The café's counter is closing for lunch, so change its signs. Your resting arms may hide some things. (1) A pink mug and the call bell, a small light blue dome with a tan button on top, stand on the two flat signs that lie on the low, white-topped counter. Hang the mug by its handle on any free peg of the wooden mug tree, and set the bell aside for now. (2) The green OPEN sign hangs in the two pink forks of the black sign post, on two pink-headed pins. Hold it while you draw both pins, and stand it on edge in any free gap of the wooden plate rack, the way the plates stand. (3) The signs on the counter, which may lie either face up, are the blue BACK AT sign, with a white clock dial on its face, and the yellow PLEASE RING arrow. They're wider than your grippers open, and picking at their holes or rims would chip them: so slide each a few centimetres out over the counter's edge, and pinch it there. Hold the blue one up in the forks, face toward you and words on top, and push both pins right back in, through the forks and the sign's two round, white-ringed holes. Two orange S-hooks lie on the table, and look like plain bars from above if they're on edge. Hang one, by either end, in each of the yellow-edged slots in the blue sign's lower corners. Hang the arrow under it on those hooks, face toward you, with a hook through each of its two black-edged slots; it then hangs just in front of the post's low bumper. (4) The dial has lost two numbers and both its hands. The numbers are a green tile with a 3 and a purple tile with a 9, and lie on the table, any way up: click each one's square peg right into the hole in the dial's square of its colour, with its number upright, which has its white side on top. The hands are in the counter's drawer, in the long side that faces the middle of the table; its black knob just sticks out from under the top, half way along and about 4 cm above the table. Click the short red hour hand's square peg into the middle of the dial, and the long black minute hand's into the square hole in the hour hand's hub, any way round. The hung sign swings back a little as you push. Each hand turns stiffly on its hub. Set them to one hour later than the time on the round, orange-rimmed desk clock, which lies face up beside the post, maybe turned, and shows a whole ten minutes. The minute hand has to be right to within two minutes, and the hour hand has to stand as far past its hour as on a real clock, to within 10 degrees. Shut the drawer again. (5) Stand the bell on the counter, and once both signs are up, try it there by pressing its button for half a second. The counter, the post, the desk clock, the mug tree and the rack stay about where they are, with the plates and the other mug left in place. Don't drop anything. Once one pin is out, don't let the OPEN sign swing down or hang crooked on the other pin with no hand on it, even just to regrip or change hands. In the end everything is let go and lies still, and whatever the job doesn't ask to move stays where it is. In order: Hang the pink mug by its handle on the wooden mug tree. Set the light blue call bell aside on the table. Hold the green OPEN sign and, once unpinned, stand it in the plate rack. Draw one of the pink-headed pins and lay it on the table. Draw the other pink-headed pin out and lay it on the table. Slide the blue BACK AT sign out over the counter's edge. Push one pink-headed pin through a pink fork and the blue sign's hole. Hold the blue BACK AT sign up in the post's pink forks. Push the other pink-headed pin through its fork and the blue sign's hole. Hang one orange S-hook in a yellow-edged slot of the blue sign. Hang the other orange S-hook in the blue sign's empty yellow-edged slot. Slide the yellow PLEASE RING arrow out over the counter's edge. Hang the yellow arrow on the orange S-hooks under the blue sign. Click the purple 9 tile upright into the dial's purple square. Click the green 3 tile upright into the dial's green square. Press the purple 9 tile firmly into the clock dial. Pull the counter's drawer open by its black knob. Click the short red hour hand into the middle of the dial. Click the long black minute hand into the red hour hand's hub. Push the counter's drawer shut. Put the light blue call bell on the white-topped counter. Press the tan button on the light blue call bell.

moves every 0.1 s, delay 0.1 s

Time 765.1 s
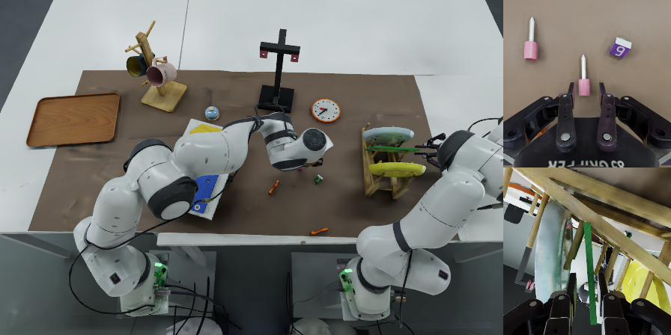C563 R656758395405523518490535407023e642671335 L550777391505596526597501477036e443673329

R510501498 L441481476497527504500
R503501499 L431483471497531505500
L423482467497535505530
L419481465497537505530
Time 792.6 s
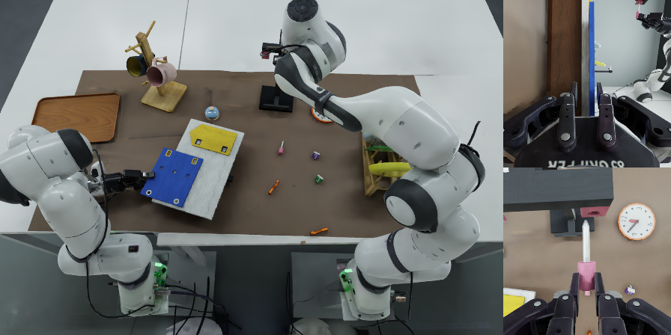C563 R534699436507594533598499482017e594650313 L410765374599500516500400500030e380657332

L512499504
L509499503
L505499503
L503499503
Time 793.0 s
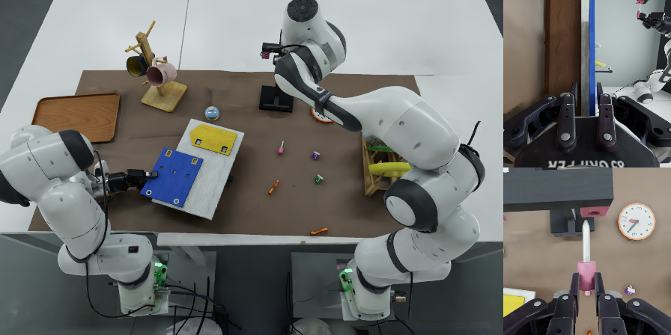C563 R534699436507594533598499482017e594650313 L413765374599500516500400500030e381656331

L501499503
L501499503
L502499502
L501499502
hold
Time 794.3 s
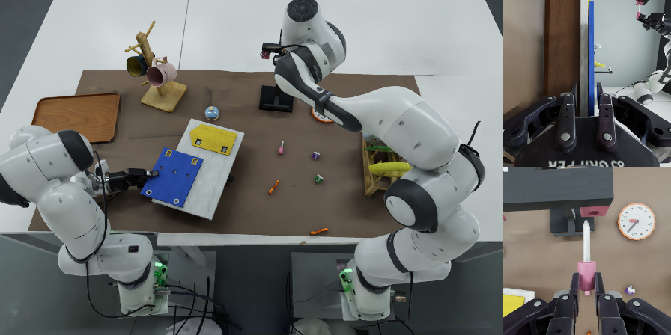C563 R534699436507594533598499482017e594650313 L413765375599500517500400500030e381656331

L501500500500500499470
L500500500500500499470
L500500500500500499473
L500501499500500500488
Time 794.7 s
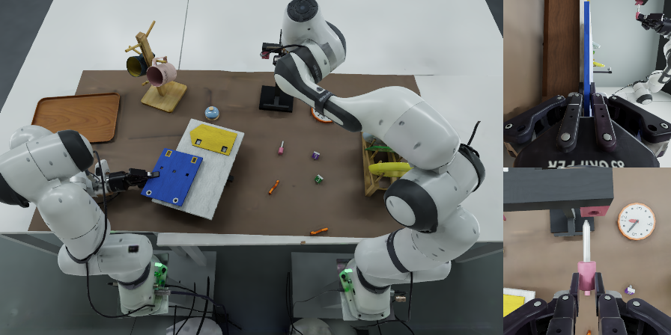C563 R534699436507594533598499482017e594650313 L413764375599500517500400500010e381656330

L500504499500500501492
L500504499500500501492
L500504499500500501492
L500504499
L500504499
L500504499
L500504499
L500493499
L500481499
L503470502499500501492
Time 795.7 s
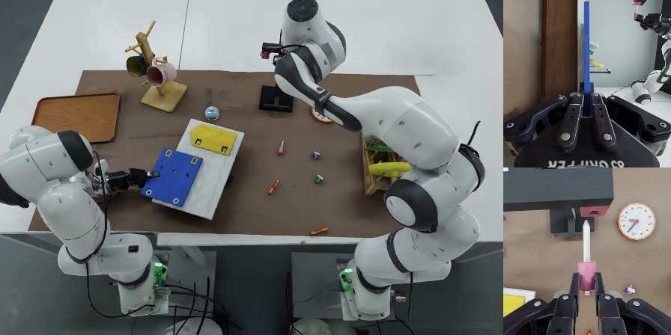C563 R534699436507594533598499482017e594650313 L413764375599499517499400500008e381656329

L506459504497500501492
L517453511493500501492
L527450516490500501492
L541448526486500501492
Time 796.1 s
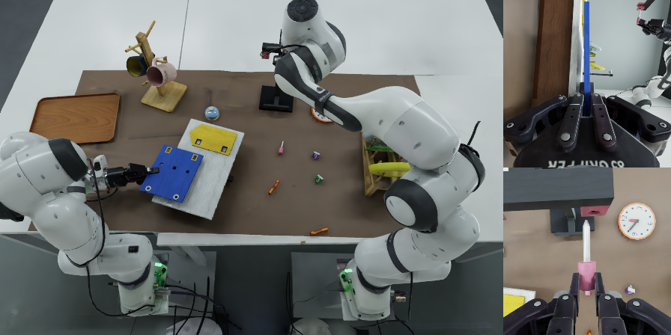C563 R534699436507594533598500482017e594650313 L415758378598505518504400508008e383651317

L552447533482499501492
L559449538479499502492
L561452539477499502492
L561456541476499502492
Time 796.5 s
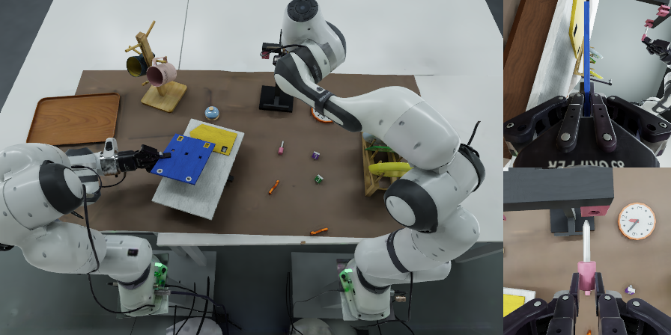C563 R534699436507594533598500482017e594650313 L431747390597515518509405529008e386648302

L560460543475499502492
L560465547475500503492
L561469551474500503492
L563473553474500503492
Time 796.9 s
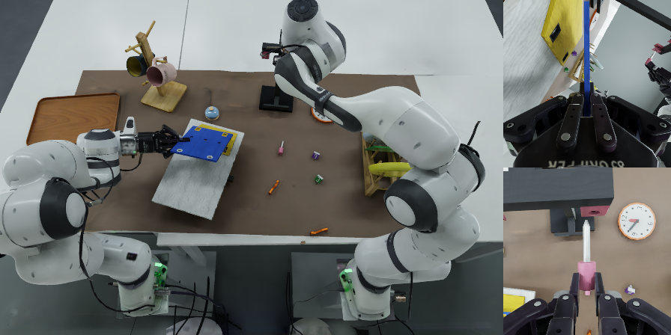C563 R534699436507594533598500482017e594650313 L446741400596525516513415551008e389647298

L564478556474500502492
L565484558473500502492
L566489560472500502492
L567492561472501503492
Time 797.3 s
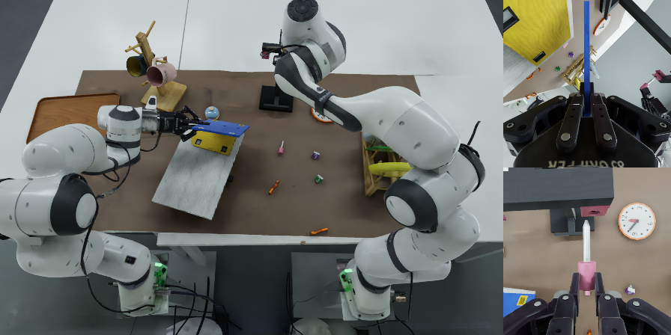C563 R534699436507594533598500482017e594650313 L466735414593535511515436575008e395648306

L568493561472501503492
L567494560472502504492
L566495559472503505492
L566494558472503506492
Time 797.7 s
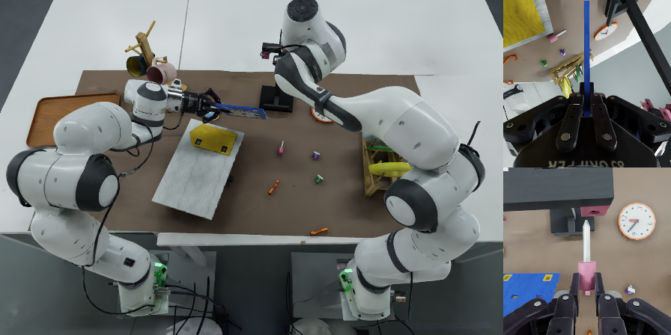C563 R534699436507594533598500482017e594650313 L485734429591540503514461591008e403652322

L566493558472503506492
L562492553474503505492
L557492547476504505492
L544493544481505504492
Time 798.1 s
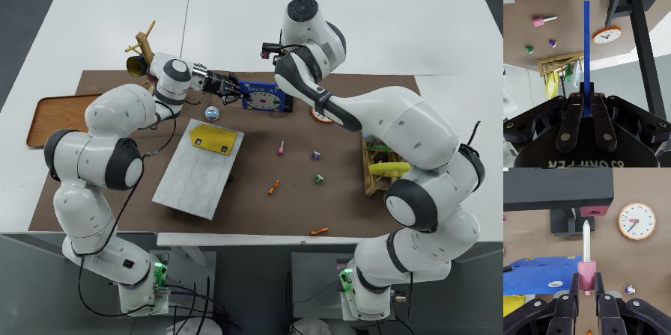C563 R534699436507594533598500482017e594650313 L501731442589544495513484598008e410660336

L533492542486505503492
L522492542492506502492
L515491541495506502492
L508494529497506502492
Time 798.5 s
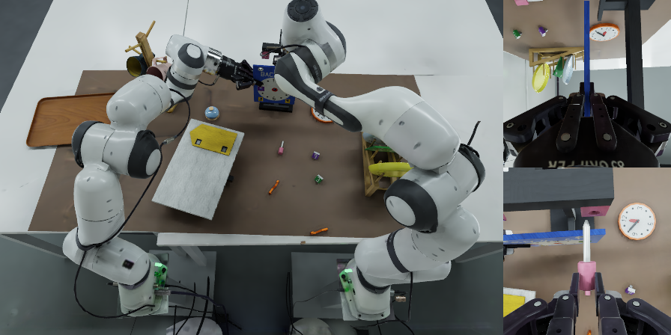C563 R534699436507594533598500482017e594650313 L511728455589545490513498599008e416672350

L503498517498506502492
L501501506499506502492
L500501499499506502492
L499500496498505502492
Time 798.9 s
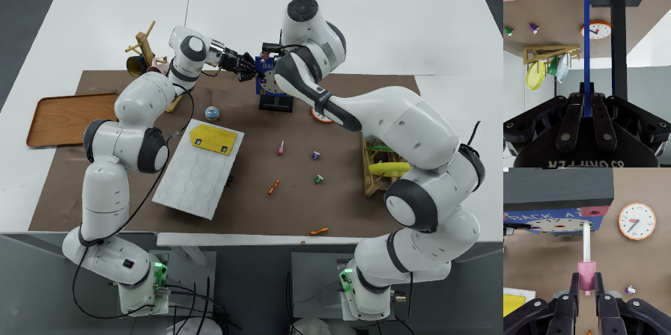C563 R534699436507594533598500482017e594650313 L512728461589544489513498599008e417678355

L499500495498505503492
L499499496499505502492
L500499498500504501492
hold
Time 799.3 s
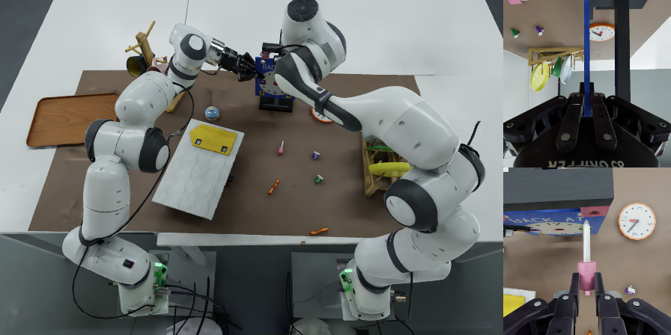C563 R534699436507594533598500482017e594650313 L512728459587546485517500599008e417679356

hold
hold
hold
hold
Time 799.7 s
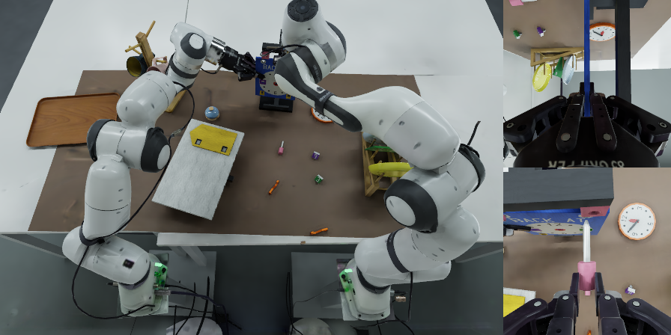C563 R534699436507594533598500482017e594650313 L512728460587546484518499598008e418681357

hold
L503498496499496500492
L506498494499493500492
L506497494499494500492
L505496492499495499492
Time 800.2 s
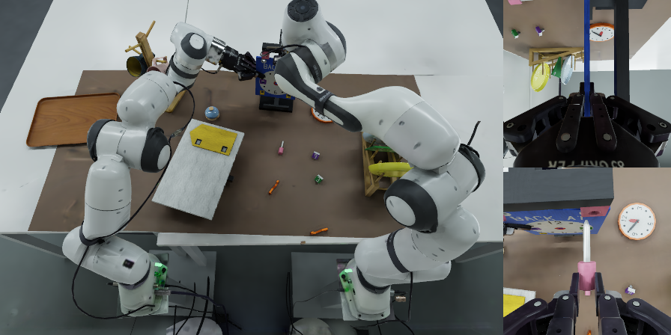C563 R534699436507594533598500482017e594650313 L513728460587547486516500599008e418680357

L502492492499496499492
L500489493500497499492
L500484494500497499492
L500481494500497499492
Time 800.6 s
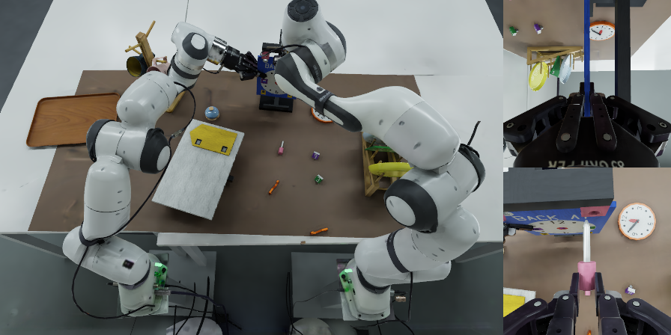C563 R534699436507594533598500482017e594650313 L514726460587547486515500599008e418679356

L500480494500497499492
L500478494
L500475495
L500472495
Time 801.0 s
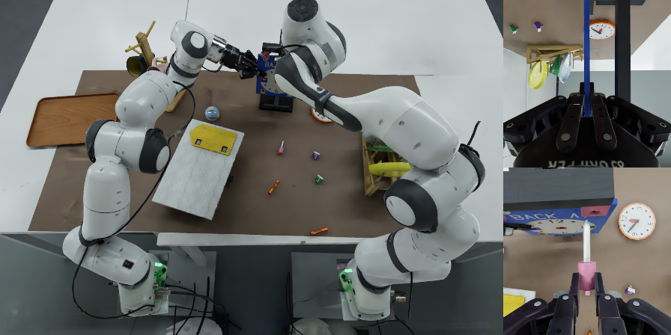C563 R534699436507594533598500482017e594650313 L514725459587547487514501599008e418679355

L501473495501498498492
L502473495501498497492
L502473495501498497492
L502473495501499497492
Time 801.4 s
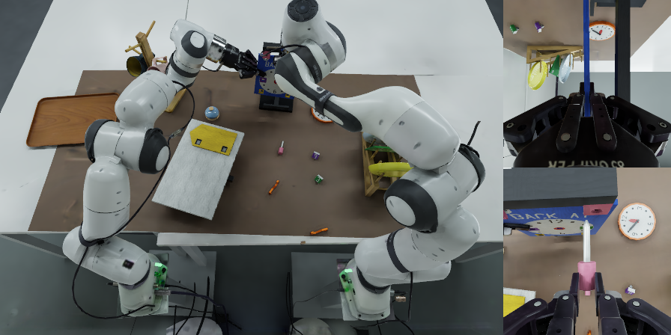C563 R534699436507594533598500482017e594650313 L513725460587548487514502599008e418678355

L502474495501499497492
L502474495502499497492
L502474495502499497492
L502477495501499497492
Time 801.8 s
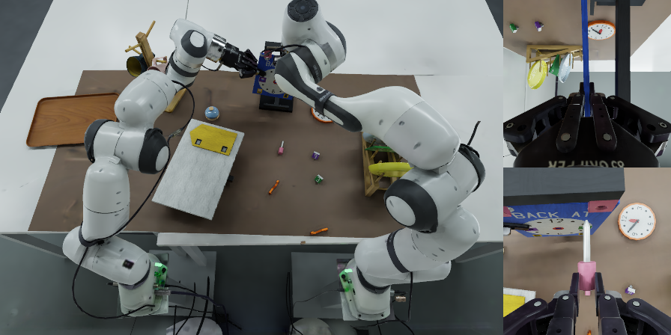C563 R534699436507594533598500482017e594650313 L513722459587548487514501599009e418678354

L501493496
L500500500500500500491
L500500500
hold
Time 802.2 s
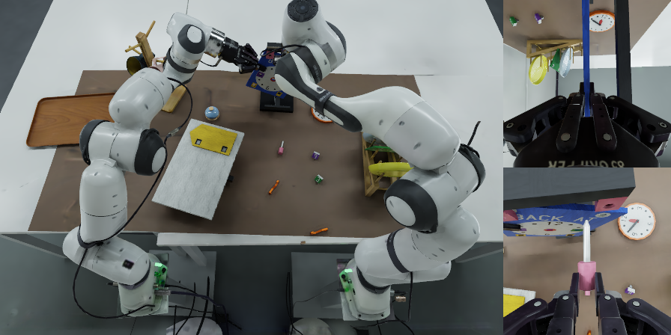C563 R534699436507594533598500482017e594650313 L513716458587547488514499599009e417675352

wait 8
L500502500
L499503500
L498504499
L497505498
L496506497
L496507496
L495509495
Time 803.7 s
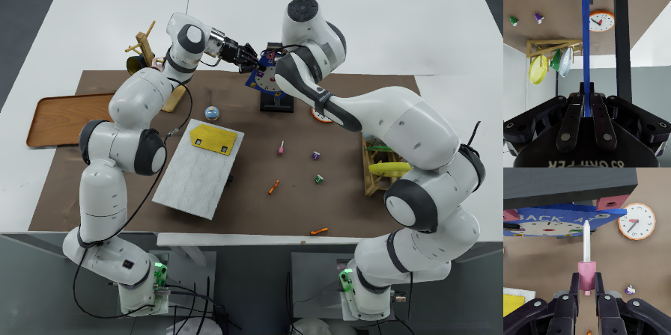C563 R534699436507594533598500482017e594650313 L513716458587547488514499599008e417674352

L494510495
L495512496
L496513497
L497517497
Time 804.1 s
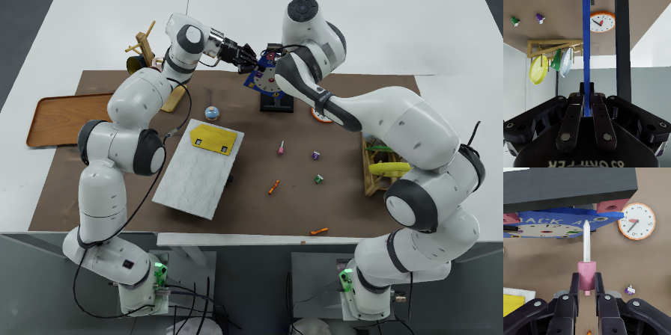C563 R534699436507594533598500482017e594650313 L512716457587547488513500599008e416674351

L498521497
L498526497
L498531497
L499534498
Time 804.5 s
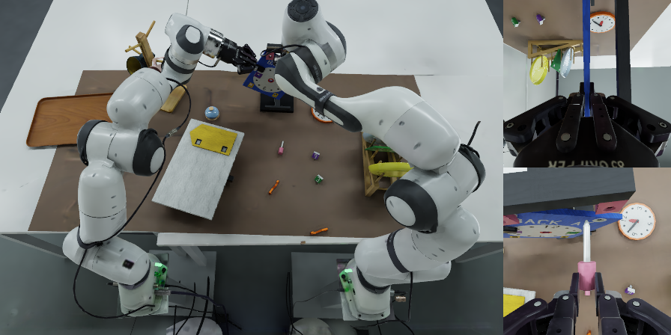C563 R534699436507594533598500482017e594650313 L512716457587547488514499599008e416673351

L499536498
L499539499
L499539499
L499542499
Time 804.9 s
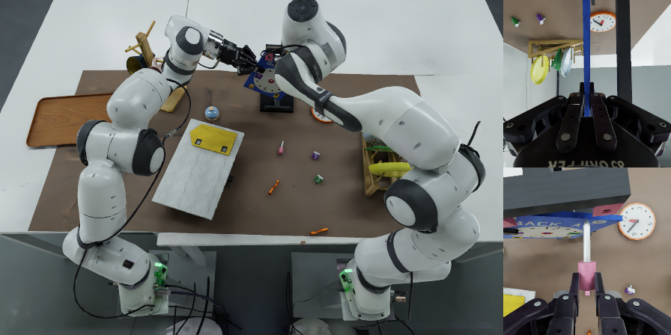C563 R534699436507594533598500482017e594650313 L512717457588546488514499599008e416673351

L499544500
L499547500
L499547500
L498546501
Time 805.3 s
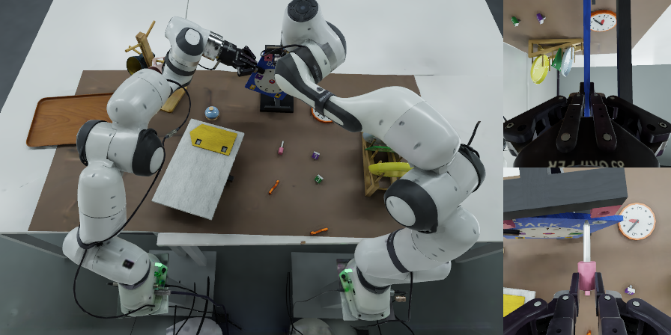C563 R534699436507594533598500482017e594650313 L512717456588545488514499599008e416673351

L498546501
L498545501
L498545501500499503492
L498545501500499503492
L498545501500499503492
L498544502500499503492
L498544502500499503492
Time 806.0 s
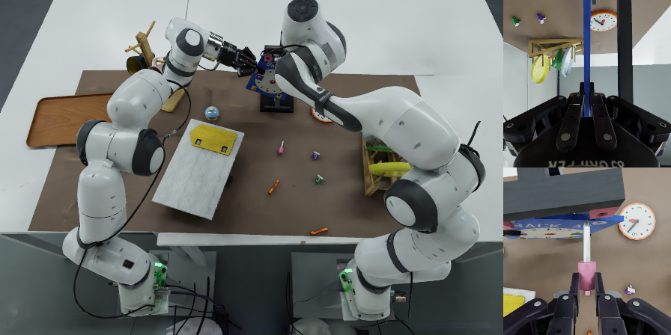C563 R534699436507594533598500482017e594650313 L512718456588545488514499599008e416673351

L498543502501499503492
L498540502
L498531501
L499517500
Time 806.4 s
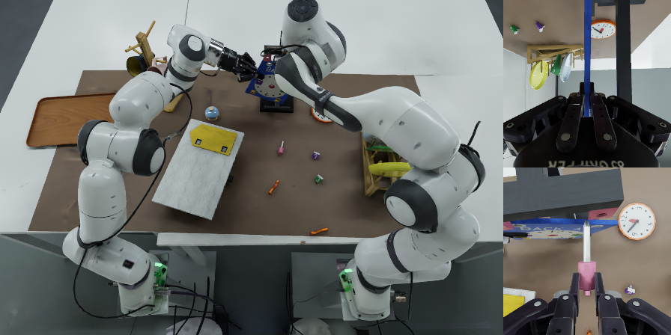C563 R534699436507594533598500482017e594650313 L512728457588547489513499599009e417674351

L500503500
L500495500
L500493500
L500493500
